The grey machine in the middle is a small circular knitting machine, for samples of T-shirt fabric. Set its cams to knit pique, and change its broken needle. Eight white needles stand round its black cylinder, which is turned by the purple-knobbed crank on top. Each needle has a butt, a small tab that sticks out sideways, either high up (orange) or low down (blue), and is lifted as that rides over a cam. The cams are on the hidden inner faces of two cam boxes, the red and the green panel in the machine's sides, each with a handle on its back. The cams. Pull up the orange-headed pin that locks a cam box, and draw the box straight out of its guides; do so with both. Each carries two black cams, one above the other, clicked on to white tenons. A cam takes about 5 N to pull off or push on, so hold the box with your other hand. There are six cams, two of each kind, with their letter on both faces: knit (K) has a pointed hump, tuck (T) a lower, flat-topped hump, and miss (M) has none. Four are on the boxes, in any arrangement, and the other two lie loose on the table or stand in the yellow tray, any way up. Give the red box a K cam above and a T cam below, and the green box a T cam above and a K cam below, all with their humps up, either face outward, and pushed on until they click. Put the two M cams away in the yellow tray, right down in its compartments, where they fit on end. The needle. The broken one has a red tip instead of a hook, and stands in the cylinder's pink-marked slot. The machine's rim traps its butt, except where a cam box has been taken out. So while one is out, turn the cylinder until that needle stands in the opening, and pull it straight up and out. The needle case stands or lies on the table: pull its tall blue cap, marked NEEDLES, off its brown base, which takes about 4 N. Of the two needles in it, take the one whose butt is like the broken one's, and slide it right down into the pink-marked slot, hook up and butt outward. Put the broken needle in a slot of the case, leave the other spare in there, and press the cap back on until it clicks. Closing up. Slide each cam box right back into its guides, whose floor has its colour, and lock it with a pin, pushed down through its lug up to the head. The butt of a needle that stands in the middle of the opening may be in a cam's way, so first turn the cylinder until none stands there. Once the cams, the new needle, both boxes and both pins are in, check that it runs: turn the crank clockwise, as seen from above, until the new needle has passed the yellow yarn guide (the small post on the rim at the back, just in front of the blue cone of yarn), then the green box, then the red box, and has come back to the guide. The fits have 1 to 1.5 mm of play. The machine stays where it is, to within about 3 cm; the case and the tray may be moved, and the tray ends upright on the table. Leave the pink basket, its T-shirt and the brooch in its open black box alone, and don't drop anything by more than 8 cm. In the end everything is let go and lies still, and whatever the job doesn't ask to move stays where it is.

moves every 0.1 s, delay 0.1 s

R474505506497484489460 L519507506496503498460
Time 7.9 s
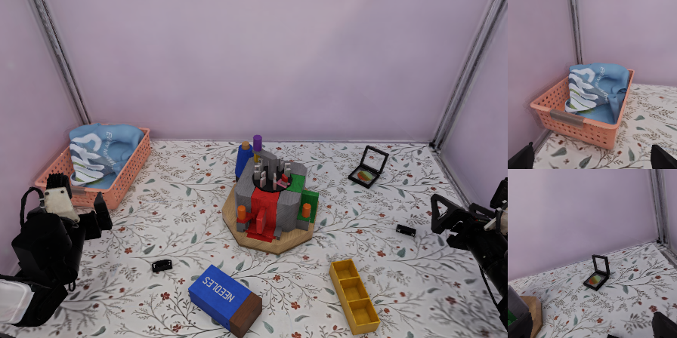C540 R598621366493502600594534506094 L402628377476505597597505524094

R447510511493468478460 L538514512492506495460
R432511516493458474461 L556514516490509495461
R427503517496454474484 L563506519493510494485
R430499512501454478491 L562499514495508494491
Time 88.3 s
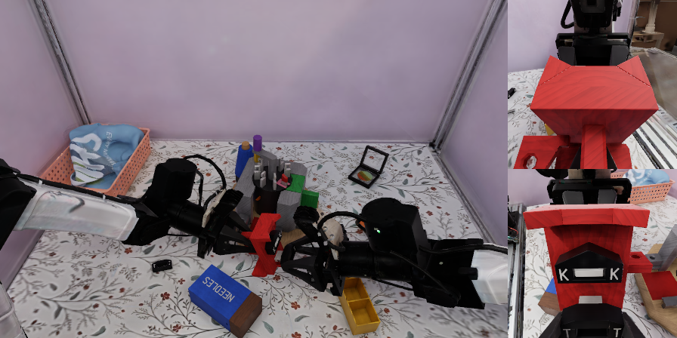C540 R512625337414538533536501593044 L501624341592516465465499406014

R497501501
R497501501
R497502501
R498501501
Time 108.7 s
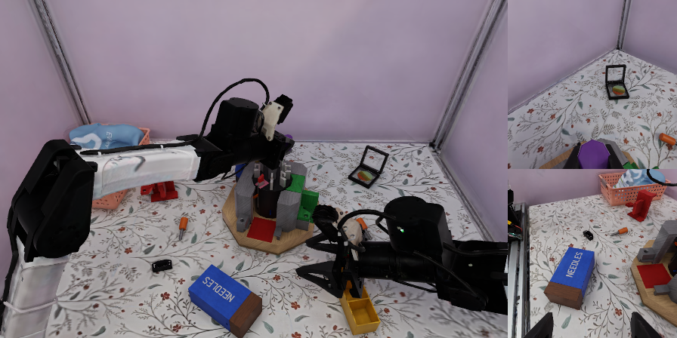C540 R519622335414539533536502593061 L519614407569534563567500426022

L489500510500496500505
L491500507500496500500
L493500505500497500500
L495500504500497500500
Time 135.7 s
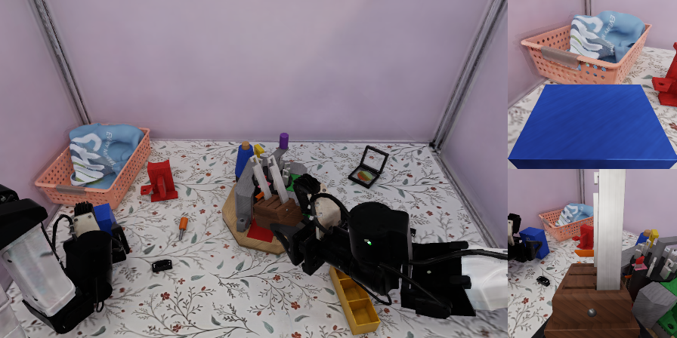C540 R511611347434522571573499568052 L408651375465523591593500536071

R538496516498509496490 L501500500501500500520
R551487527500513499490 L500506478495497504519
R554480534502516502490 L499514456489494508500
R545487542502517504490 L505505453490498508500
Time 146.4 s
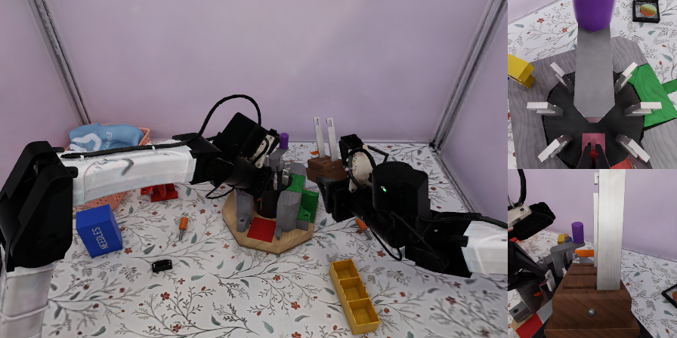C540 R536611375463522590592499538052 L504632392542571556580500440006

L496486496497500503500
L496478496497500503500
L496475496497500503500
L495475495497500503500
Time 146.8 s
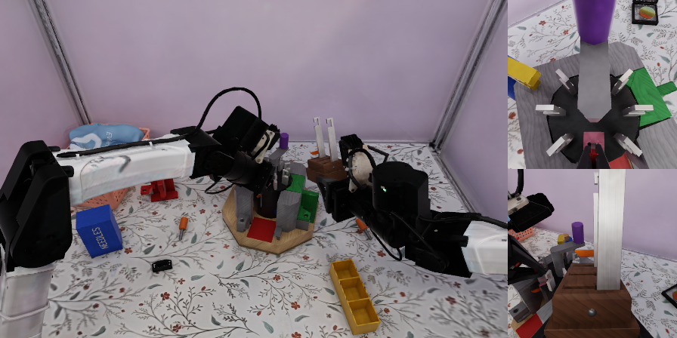C540 R536611375463522590592499538052 L504626392541572556580500441006

L495475495497500503500
L495474494497500503500
L494473494497500503500
L494474494496500504500
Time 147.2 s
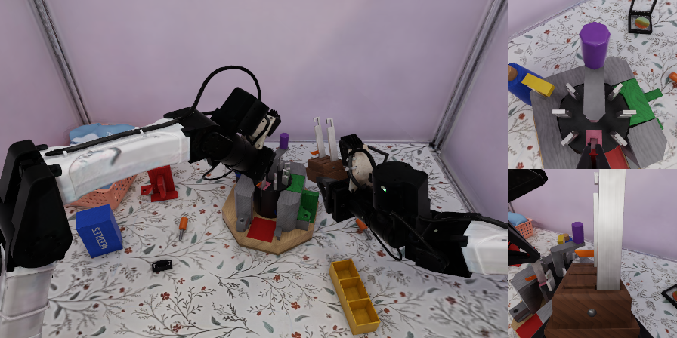C540 R536611375463522590592499538052 L504617392541572556580500441006

L498472497498500502500
L502470501500500500500
L503488502
L503507502497500503500
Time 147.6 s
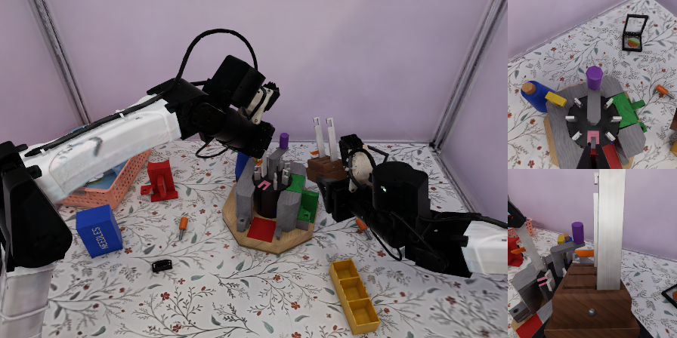C540 R536611375463522590592499538052 L504600392545567559580499441006

L502522501495500505500
L502525501495500505500
L503521502496500504500
L503518502496500503500
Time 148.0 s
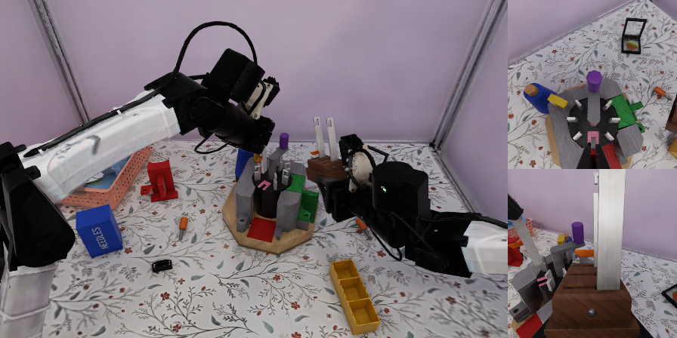C540 R536611375463522590592499538052 L503602392544569558580499441006

L503517502497500503500
L502510501
hold
L501493500
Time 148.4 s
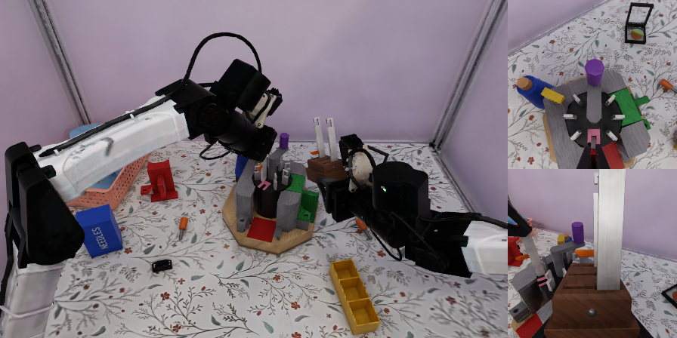C540 R536611375463522590592499538052 L504608392541572556580500441006

L501492500
L501494500
L500496499
L500497499
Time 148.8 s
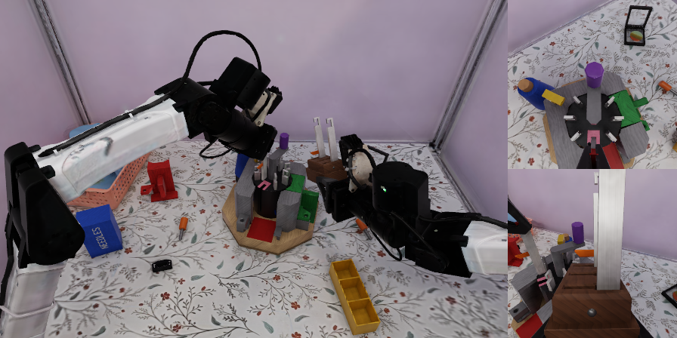C540 R536611375463522590592499538052 L504607393541572556580500441006

L500497499
L500497500
L499497500
L499498500
L500497500
L500498500
L500498500
L500498500
L500498500
L500498500
L500498500
R491489481506494505490 L498487474494503497490
R482477462512488509490 L496476449489506495495
R471474446516483513490 L490464431486508493495
R464470443518481516490 L486457421486509491495
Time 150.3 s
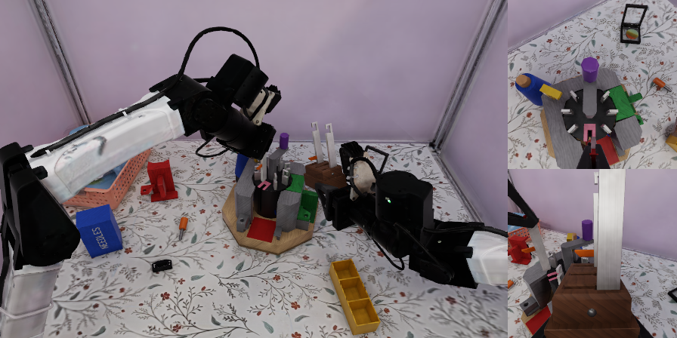C540 R532610366454516587588501547052 L503601385545572552579495439006

R458479452516482516490 L481463420485509492495
R455493461514484513490 L478475423483509495495
R453524467507486504490 L478486431483509497495
R452553469502487495490 L480492435484509499495
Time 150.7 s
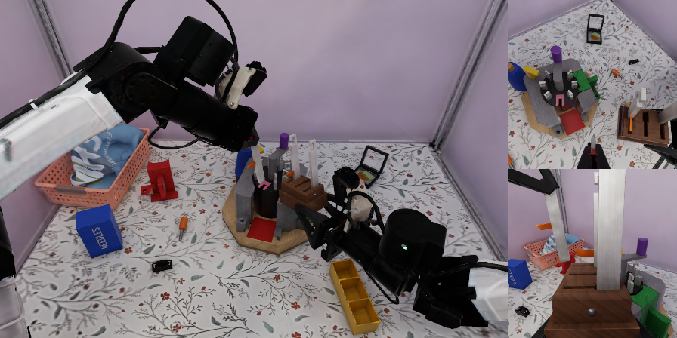C540 R518609352437500577577504563052 L497581363559568543571481432006

R469544479500491494490 L495503463487507501495
R484522489501496497490 L511509490490504503495
R497497498503499502490 L528512515494501501495
R499487500504500504490 L540512528497500498495
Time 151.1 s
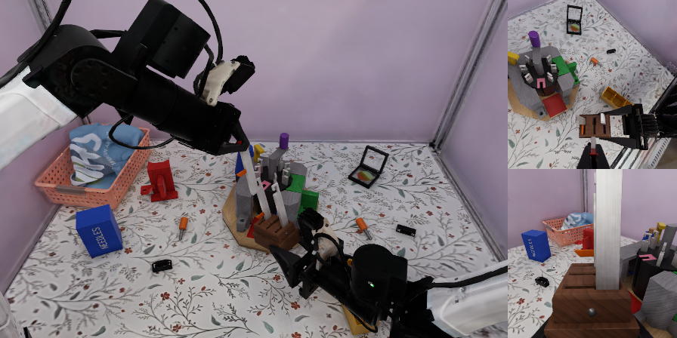C540 R510623346431507572572500569052 L497575355564568536566475429006

R500492501503500502490 L531525519496500501495
R499495500 L520528508496501502495
R500497501 L510527499496501502495
L506529495495501503495
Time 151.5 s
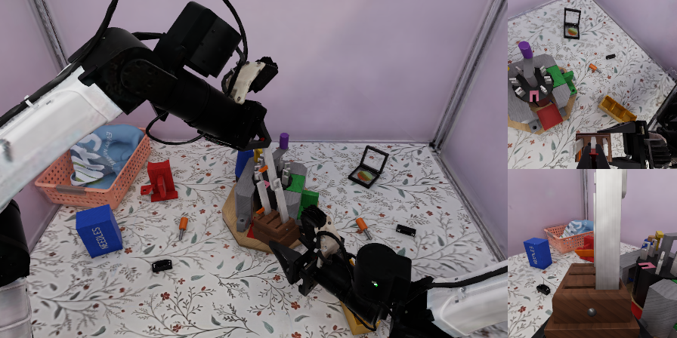C540 R510621346431504572572500569052 L504582360563570534567474430006

L503520496496501502495
L503508497
L503502497
L503502497
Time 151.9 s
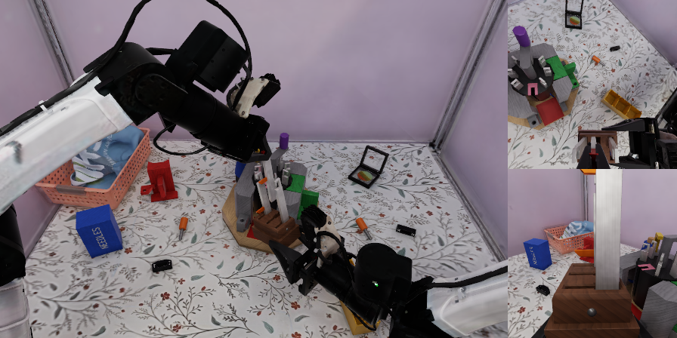C540 R510620346431503572572499569052 L504586359561572533568475431006

L503504497
L503505497
L502505498
L501504498
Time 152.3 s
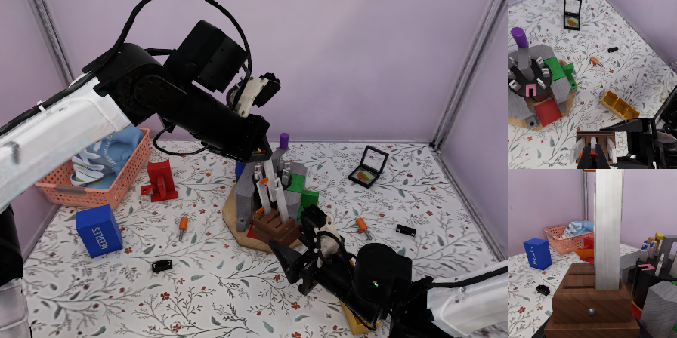C540 R510620346431503572572499569052 L504586359562572532567474431006

hold
hold
hold
hold
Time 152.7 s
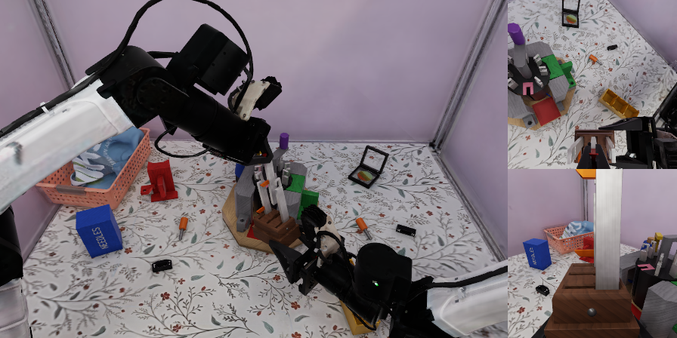C540 R510620346431503572572499569052 L504587359562572531567473430006

L501499500502499498495
L503500501503498497495
L503502500503498497495
L504502501504498497495
L503505500503498498495
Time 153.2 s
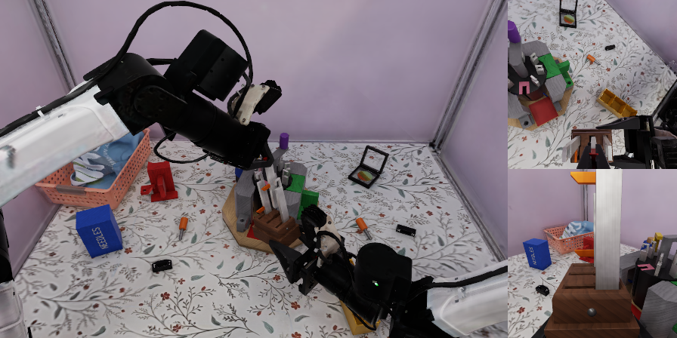C540 R510620346431503572572499569052 L505588357564570531566472430006

L501508500503497499495
L499508500502498500495
L498508500502498501495
L498504502502498501495
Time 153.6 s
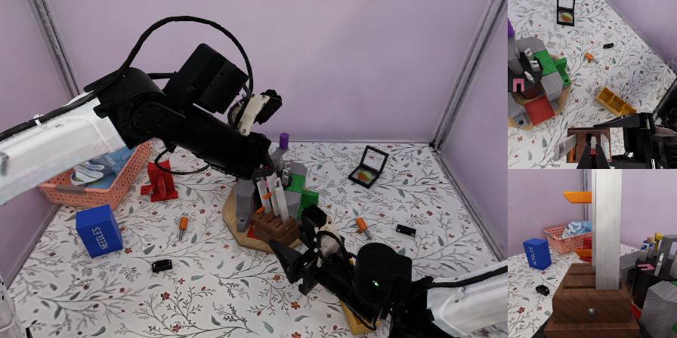C540 R510620346431503572572499569052 L505591355564570531565472430006

L499502503502498501495
L499501504502498501495
L499501505502498501495
L499502505502498501495
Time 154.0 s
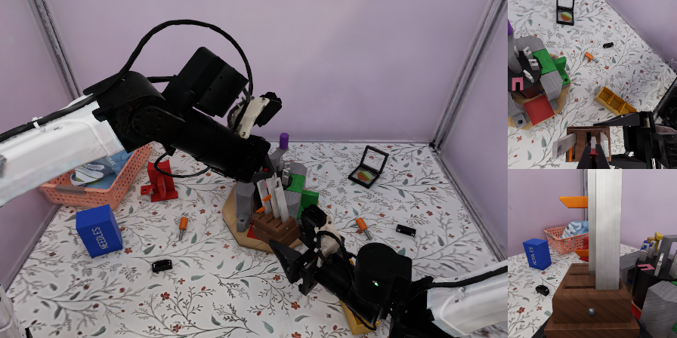C540 R510620346431503572572499569052 L505591354564570532565472430006

L499503505501498501495
L499502504
L500501503501498500495
L501503503
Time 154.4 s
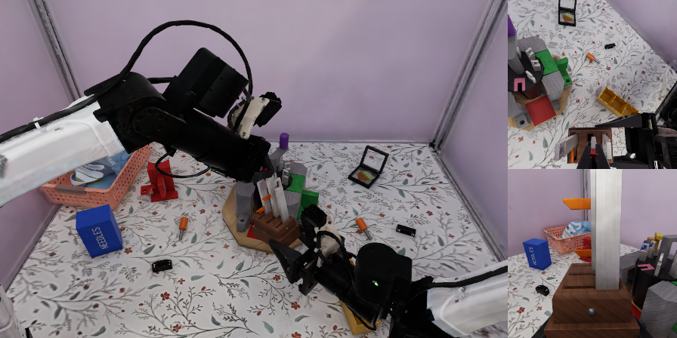C540 R510620346431503572572499569052 L505592355564570533566473430006

L501504502
L501505501
L501505500
R499498499 L501506499
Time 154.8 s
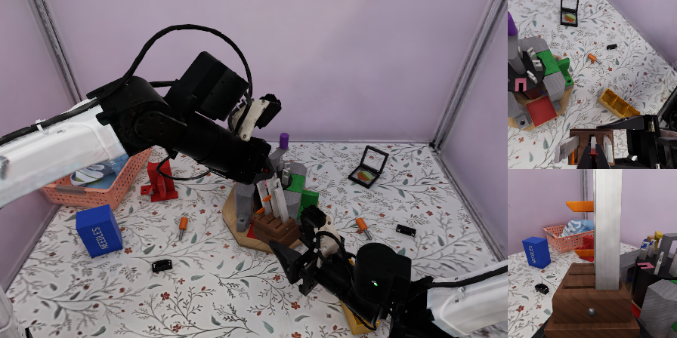C540 R510621346431504572572499569052 L505593355563570534567473431006

R499497499 L501508498500500501495
R499497499 L501508498
R499496499 L501507499
R499496499 L502507499
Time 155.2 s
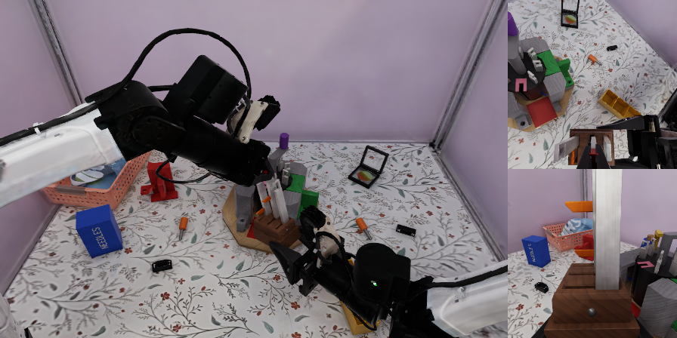C540 R510621346431505572572499569052 L505593355564569535567473431006

R499496499 L502507499
R499496499 L501507499
R499496500 L501507499
R499496500 L501507499
R499496500 L501507499
R499497500 L501507499
R500497500 L501507499
R500496500 L501507499
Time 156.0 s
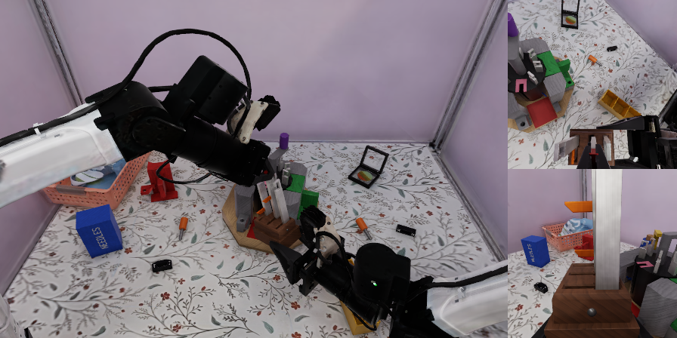C540 R510621347431505573573499569052 L505593355564568535567473431006

R499497500 L501507499
R499497500 L501507499
R499497500 L498503500
R499497500 L495499502498500503495
R499497500 L490499500497500505495
R499497500 L486499497496500507495
R500497500 L484491498496501507495
L484483500496501507495
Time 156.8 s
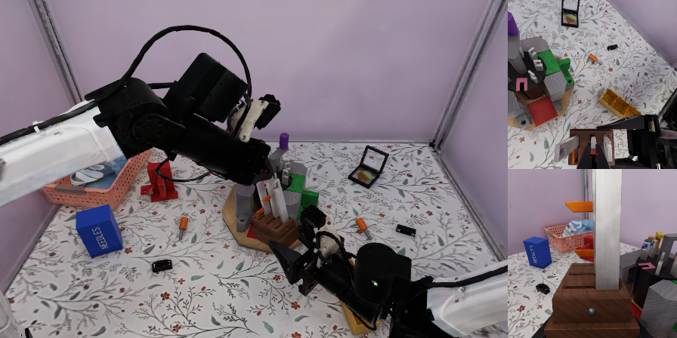C540 R510620346430503571571500570052 L504592355562570534567474431006

R501502502 L492468508499500501495
R502506502499502497490 L498456515503500495495
R502510502498502496490 L499467513505500494495
R502512501498501495490 L499481508505500495495
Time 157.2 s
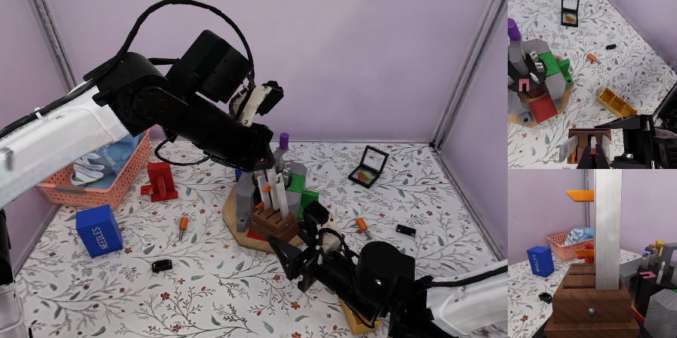C540 R510617346430499572572501570052 L506585357563570534567473431006

R502512501498501495490 L496500500502501499495
R501512500498500495490 L494508497501501501495
R500510499498500496490 L494497497503501498495
R501507499 L494482499505501495495
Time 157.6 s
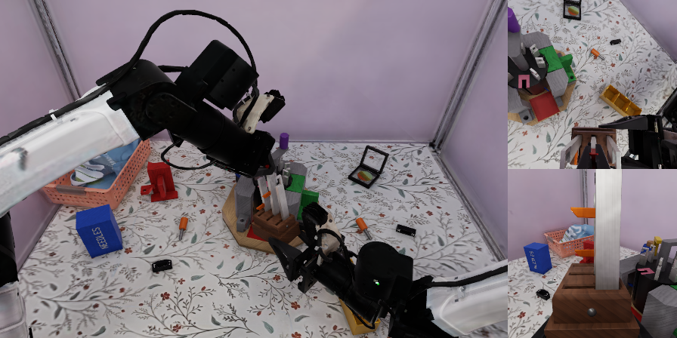C540 R510620346431504572572499569052 L506594357559575531569474432006

L493475499505501495495
L493474499505500495495
L493475500505500495495
L493475500505500495495
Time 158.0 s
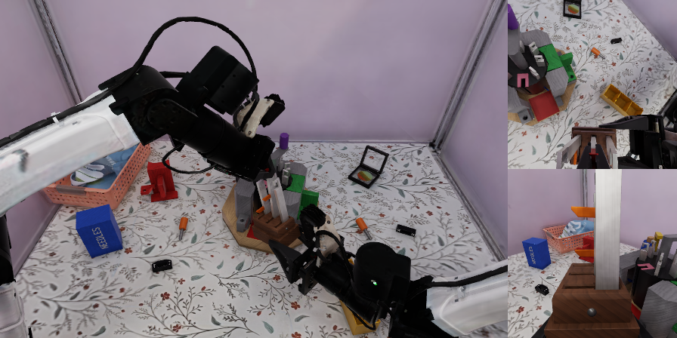C540 R510621346431504572572499569052 L505593357559574532569474432006

L494477499504501495495
L496482500504501497495
L499491501
L502497502
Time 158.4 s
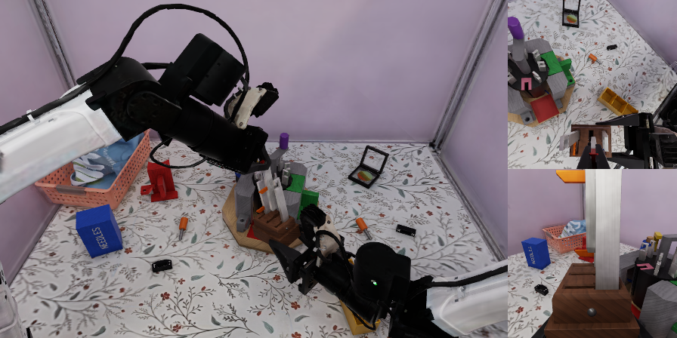C540 R510621347431504572573499569052 L503587355562571534567473431006

L502499503
L502500503
L502502502
L502505501
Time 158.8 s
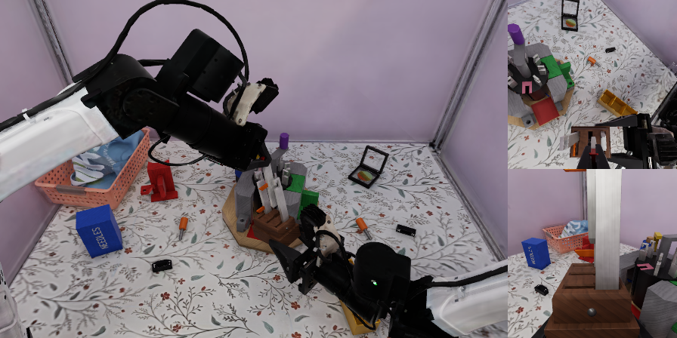C540 R510620347431504572573499569052 L504586355563570534566474430006

L502505501
L502505501
L502505501
L502504501
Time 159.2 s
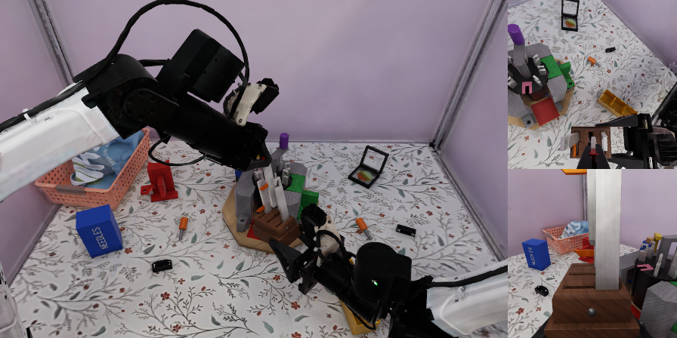C540 R510620346431503572573499569052 L504587356563570534567474430006

L501502501
hold
hold
hold
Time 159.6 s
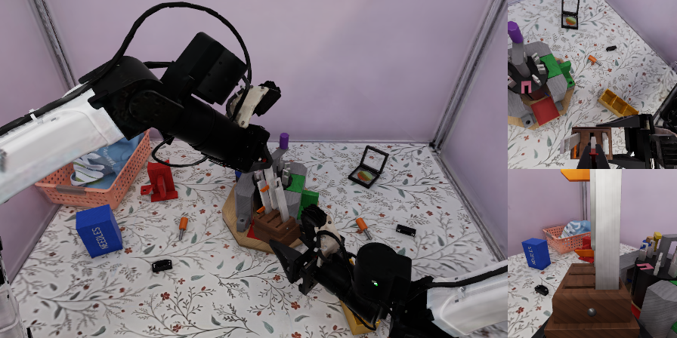C540 R510621346431504572573499569052 L504587356563570534567474430006

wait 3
L501502502500500498495
L503504505500499497495
L502510505500499498495
L500517504499499500495
L498516503
L497509502
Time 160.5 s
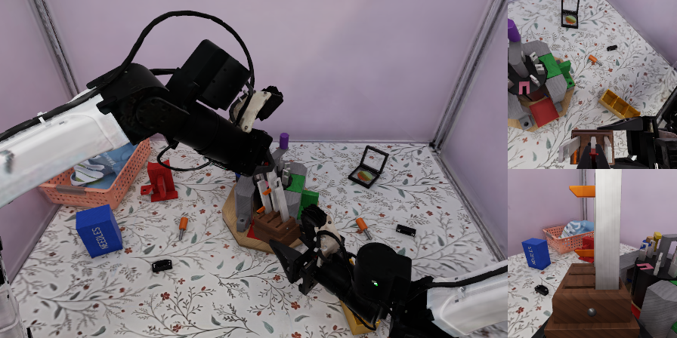C540 R510621346431504572573499569052 L505592357562572533567475430006

L497502502
L497499502
L496497502
L495496501
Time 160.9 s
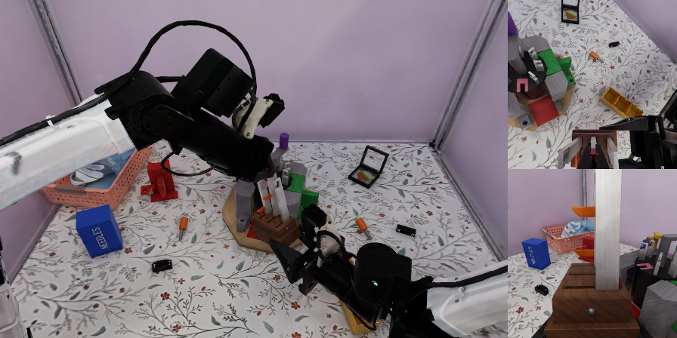C540 R510621346431504573573499569052 L506593357561572533567474430006

L496496501
L496497501
L497496501
L499496500
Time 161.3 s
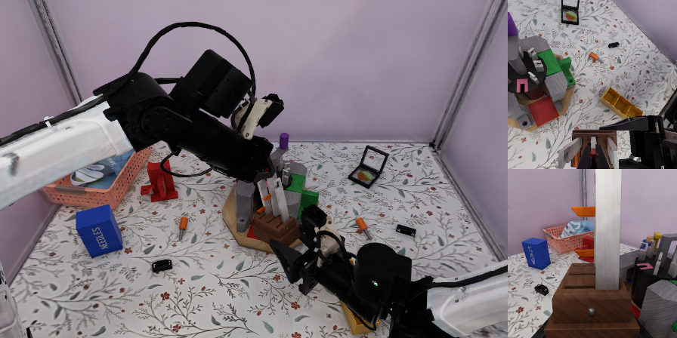C540 R510621346431504573573499569052 L505593357562571533567474430006

L500499500
L501503499
L501505499
L501506498
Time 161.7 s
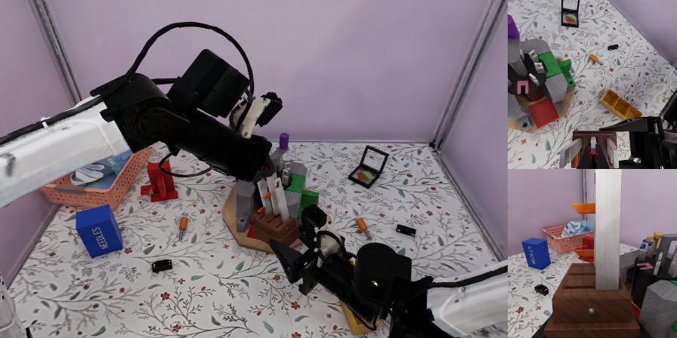C540 R510621346431504573573499569052 L505593357563570534567474430006

L501507497
L501510496
L501510497
R499498500 L501509497
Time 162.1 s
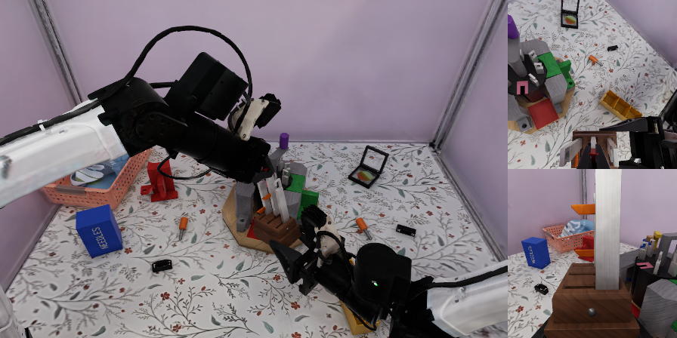C540 R510621346431504573573499569052 L505594357564569534566474430006

R499498501 L502508497
R499498501 L502508497
R499497500 L502508497498500502495
R499497501 L502508497498500502495
R499498500 L502507497498500502495
R499498500 L501507498498500502495
R499498500 L500507499498500502495
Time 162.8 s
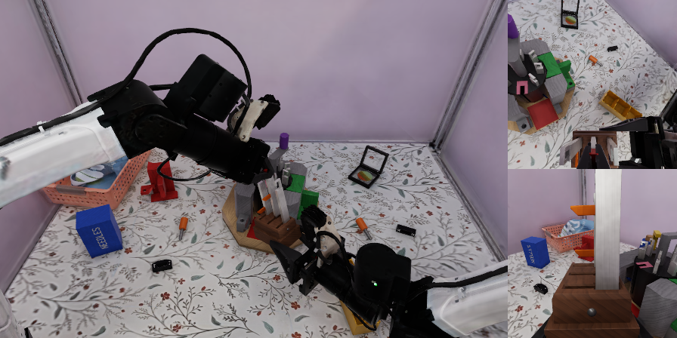C540 R510621347431504573573499569052 L505594357564569534566473430006

R499498501 L500507499
R499498501 L500507499
R499498500 L500507500
R499498500 L500507500
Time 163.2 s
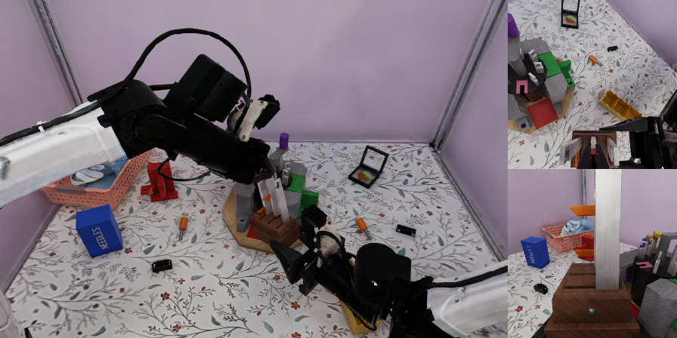C540 R510621347431504573573499569052 L505594357564569534567473431006

L500505500
L500505500
L500503500
L499501501
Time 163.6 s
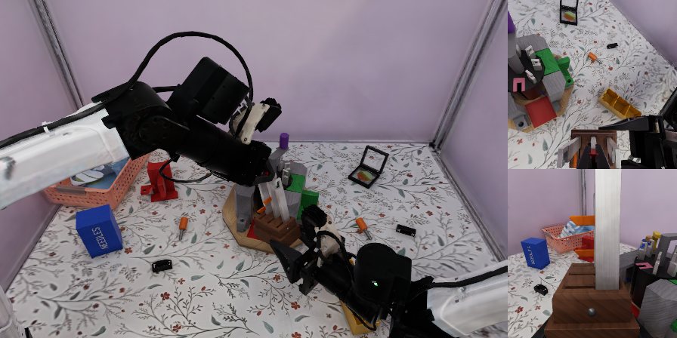C540 R510621347432504573573499569052 L506596356563570532567472431006

L498498501
L498497501
L498497501
L498497501
L498497501
L499497501
L499497500
L499497501
L501499501501499499508
L503501502502499498500
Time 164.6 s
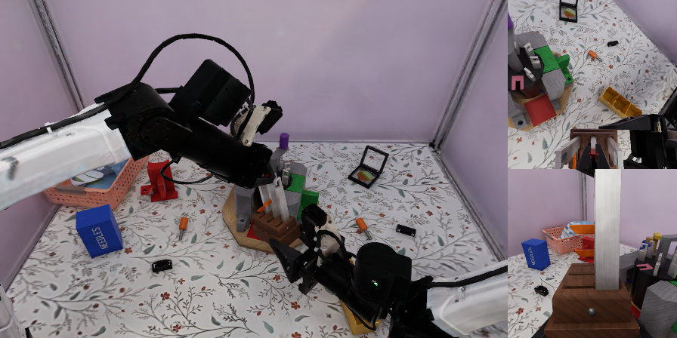C540 R510620347431503573573500569052 L506596356563571532567472431006

L504504501
L504506501
L503502501502499497500
L503499501502499497500
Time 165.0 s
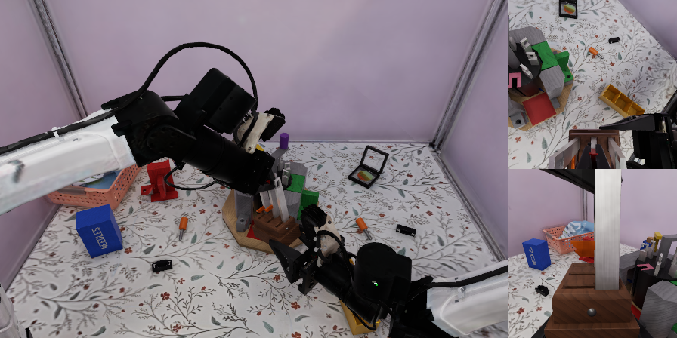C540 R510620346431503572572500569052 L506599355562572532567474430006

L503498501502499496500
L502497501502499496500
L502498500501499497500
L501498500501499497500
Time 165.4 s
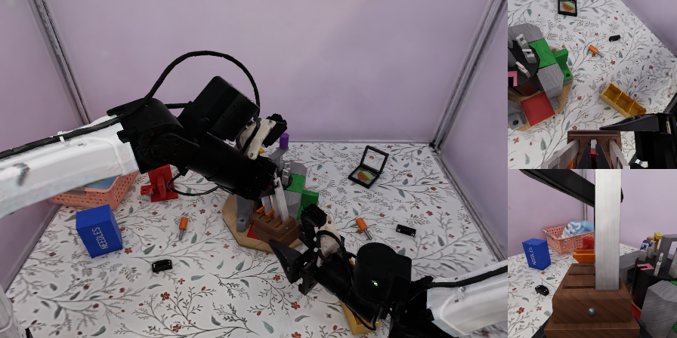C540 R510621346431504572572500569052 L507602355562572532567474430006

L501501499
L501502499500499498500
hold
hold
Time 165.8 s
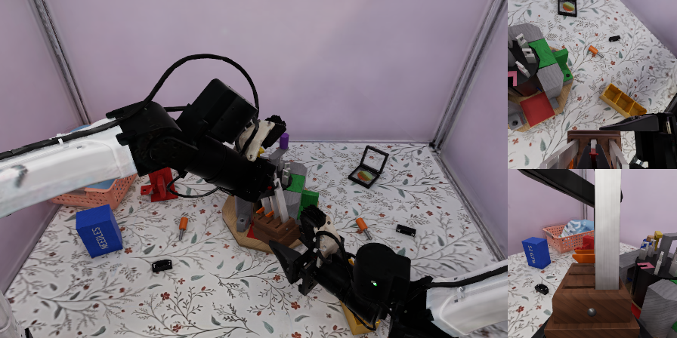C540 R510621346431504572572499569052 L507602355562571532566474430006

hold
hold
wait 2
R500498500
R500498500
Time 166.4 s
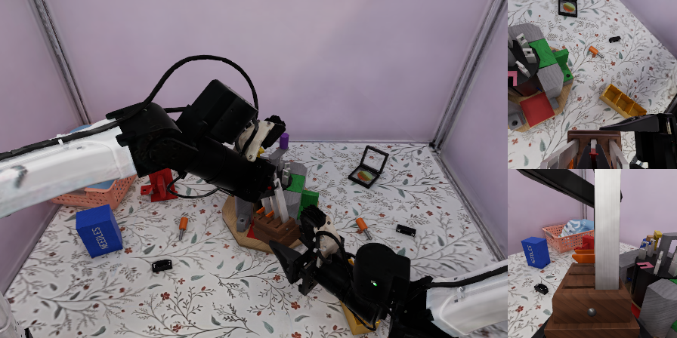C540 R510621347431504573573499569052 L507602355562571533567473431006

R500498500
R500498500
R500498500
R500498500
R500498500
R500498500
hold
R500498500
R500498500
R500498500
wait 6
L500500499500500500514
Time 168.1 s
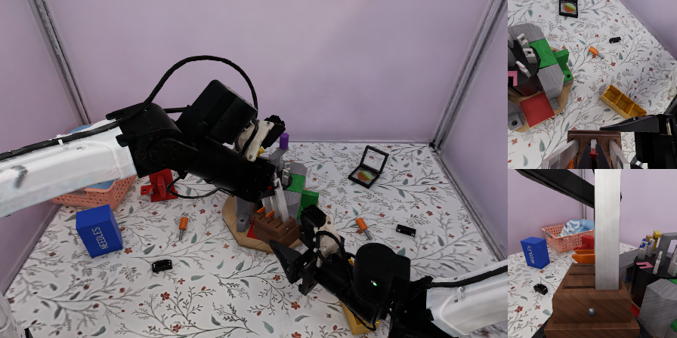C540 R510621347432504573573499568052 L507602355562571533567473431006

L500500499500500500513
L488494493499500502509
R501502501 L475488488498500504500
R501503501 L475473486500503500500
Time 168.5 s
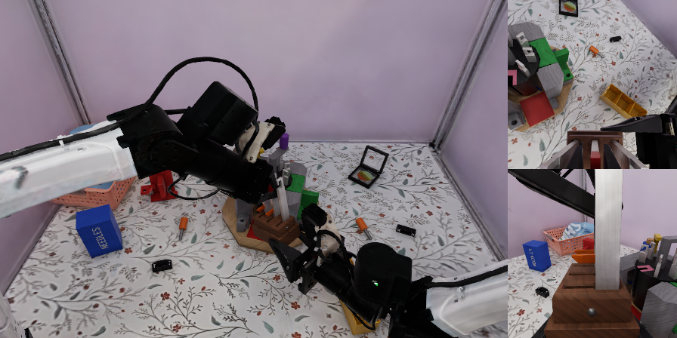C540 R510620346431502572572500569052 L506603354561572533568474431018

R501503501 L479458485503505494500
R501504501 L477471499502503494500
R501505501 L473489512501500497500
R501505501 L479503514
